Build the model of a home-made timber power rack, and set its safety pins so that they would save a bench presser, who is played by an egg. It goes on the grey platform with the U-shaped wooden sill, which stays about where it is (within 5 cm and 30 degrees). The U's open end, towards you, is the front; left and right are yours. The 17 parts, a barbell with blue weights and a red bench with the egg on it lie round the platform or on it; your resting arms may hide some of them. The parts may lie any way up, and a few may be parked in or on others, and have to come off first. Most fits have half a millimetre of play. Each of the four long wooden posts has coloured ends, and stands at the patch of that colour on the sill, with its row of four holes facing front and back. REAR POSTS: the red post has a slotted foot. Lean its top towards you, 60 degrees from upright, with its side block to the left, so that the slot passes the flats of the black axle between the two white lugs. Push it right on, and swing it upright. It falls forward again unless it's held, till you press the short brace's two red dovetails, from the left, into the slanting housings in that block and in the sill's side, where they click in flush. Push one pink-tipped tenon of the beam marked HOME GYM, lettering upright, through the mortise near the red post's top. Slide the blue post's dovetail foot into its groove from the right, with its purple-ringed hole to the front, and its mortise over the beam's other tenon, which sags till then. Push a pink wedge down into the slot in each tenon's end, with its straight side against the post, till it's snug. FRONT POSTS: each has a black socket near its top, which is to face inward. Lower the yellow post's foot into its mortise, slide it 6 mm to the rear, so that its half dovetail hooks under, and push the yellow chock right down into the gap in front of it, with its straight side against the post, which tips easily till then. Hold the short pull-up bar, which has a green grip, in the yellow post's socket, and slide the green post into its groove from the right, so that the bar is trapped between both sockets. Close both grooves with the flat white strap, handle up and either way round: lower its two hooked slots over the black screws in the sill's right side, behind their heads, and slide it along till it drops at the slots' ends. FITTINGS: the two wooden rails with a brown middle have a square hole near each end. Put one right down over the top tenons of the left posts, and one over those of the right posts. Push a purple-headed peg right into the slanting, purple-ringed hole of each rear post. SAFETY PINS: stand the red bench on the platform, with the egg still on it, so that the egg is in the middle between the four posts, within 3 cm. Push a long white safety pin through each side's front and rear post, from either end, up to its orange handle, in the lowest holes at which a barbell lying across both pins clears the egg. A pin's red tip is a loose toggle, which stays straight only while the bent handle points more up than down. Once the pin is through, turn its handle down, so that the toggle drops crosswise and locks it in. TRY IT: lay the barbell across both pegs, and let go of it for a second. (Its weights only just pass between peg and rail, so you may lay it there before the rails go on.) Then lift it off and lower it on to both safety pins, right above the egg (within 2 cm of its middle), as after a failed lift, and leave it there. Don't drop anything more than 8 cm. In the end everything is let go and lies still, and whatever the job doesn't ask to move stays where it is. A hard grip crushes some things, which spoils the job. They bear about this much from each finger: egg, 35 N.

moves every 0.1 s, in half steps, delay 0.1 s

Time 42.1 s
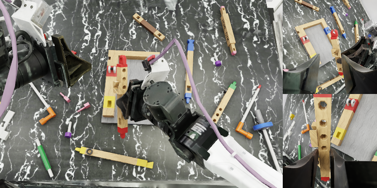C570 R487653306439546565577554534020 L472620315564543564577459450038

R451382523528498531490 L516472497508506492500
R455388518525498529490 L512482499504504494500
R459392516525498529490 L506494500
R465398516523500527490
R469402516521500525490
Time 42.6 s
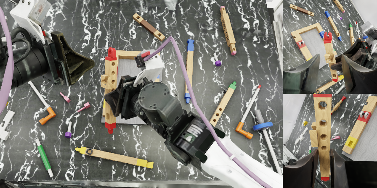C570 R482646306436538566573557538020 L474617315567538563574458447038

R473404515521500523490 L498504500
R473406515521500523490 L498504500
R473408515521500523490 L498504500
R473410513521498523490 L498504500
R477412515519500523490 L498504500
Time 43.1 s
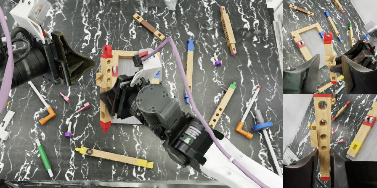C570 R480643306434534567571558540020 L474617315567538563574458447038

R479416515517500521490 L498504500
R483420515517500519490
R483422515517500519490
R485424513517500517490
R485424513515500517490
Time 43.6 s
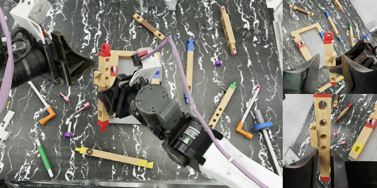C570 R479641307433532568570559541020 L474617315567538563574458447038

R487432513515500515490
R490452508511500511490
R496480504506500506490
hold
R502504498
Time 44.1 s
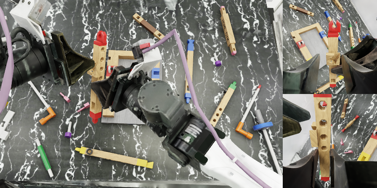C570 R477632309431521570565561545020 L474617315567538563574458447038

R504506498
R504508498
R502508498
R502508498
R502508498
R502508498
R502508498
R502508498
R502508498 L508502508502500504500
R502508498 L517502515502502506500
R502506498 L525504521502502506500
R502506498 L527498523504502504500
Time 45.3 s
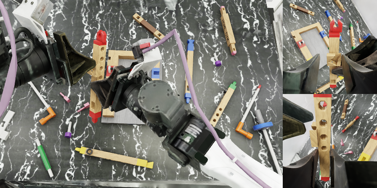C570 R477632309432522570566560545020 L475619316566541563575458448038

R500504496 L519488517506502502500
R496498494 L517486515508502500500
R496496494 L517486515508502500500
R496494496 L517482515510502497500
R498496496 L517482517510502497500
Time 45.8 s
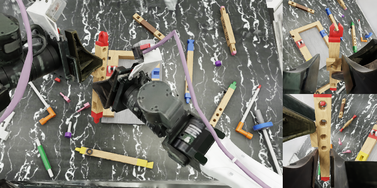C570 R478633309433523570567560544020 L478621318566543562575459448038

R498496498 L519480519510500497500
R500496500 L519480519510500497500
R500496500 L515478515510500497500
L511474513510500495500
L506470510510500495500
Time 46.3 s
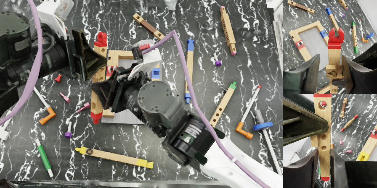C570 R477633309432523570566560545020 L479623319565544562576460448038

L506470510510500495500
L506470510510500495500
L506470510510500495500
L506472508510502495500
L506482506506502498500
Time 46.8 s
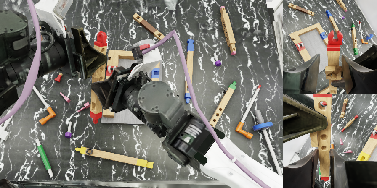C570 R477632309432522570566560545020 L480620320566541563575460448038

L504494502
hold
L502504498
L500502498
hold
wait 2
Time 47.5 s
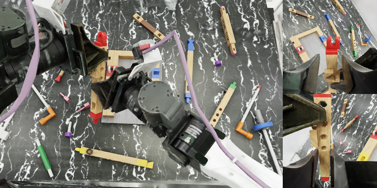C570 R477632309432522570566560545020 L480619321566540564575460447038

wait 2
L500502496
L500502496
L500504496498500500470
L500504496500500500470
L500504496500500500478
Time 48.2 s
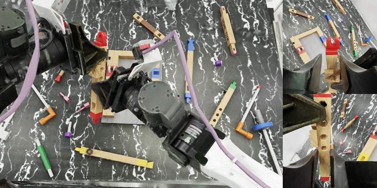C570 R477632309432522570566560545020 L480619321566539564575461446020

L500504498500500500489
L500504498500500500489
L500504498500500500489
L500504498
L500504498
L500504498
L500504498
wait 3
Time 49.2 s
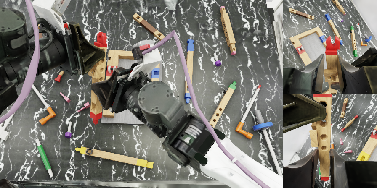C570 R477633308432522569566560545020 L480619321566539564575461446020

hold
R500494502500500502514 L494504502498498502490
R498490504500500502511 L486506507498496504490
R498490504500500502510 L480512507496494506490
R498490504 L476514509496492508490
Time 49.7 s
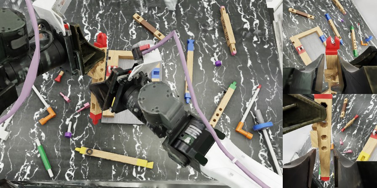C570 R477633308432522569566560545031 L480620320566540563575461446020

R498492504 L470518510494490508490
R498490504 L469518512495490510490
R498492504 L465520512495488510490
R496490502 L459518514495486512490
R496492502 L455520514493484512490
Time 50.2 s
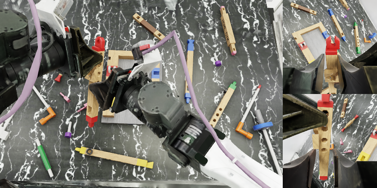C570 R477632308432522569565560545031 L478623320563545563577463449020

R496494502 L453522512493484512490
L438532509487482519490
R498504500 L424538508485478523490
R500506500 L408544501481476527490
R500506500 L400546495479474529490
